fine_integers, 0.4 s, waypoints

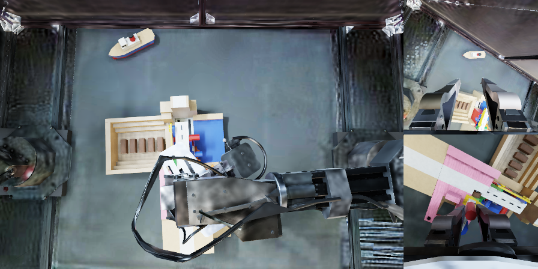R -42 20 222, 0 1 -100, 87 50 0, 16. L 196 361 395, 44 -24 -86, 39 -81 43, 32. Camera 0 1 699, 12 0 -99, 1 -100 0
-4201,2001,22226,-15748,-27150,-73,1621,19581,36058,39450,26368,6962,5320,3232

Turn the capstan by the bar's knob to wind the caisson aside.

-7239,284,22170,-15725,-27176,73,0,19576,36065,39433,26378,6971,5311,3236
